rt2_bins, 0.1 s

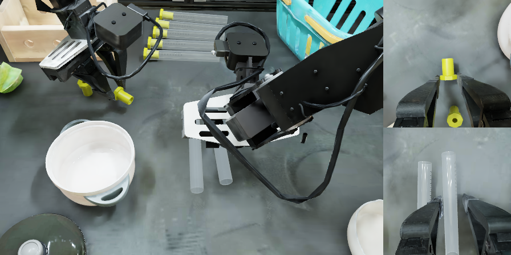R 42 -54 18, 49 16 -86, 11 -99 -12, 24. L 120 119 38, -15 -34 -93, -87 49 -4, 21. Camera -266 1 426, 62 -2 -78, 0 -100 2

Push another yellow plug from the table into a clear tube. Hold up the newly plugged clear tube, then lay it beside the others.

0 128 128 127 128 128 128 163 128 128 130 126 127 128 255
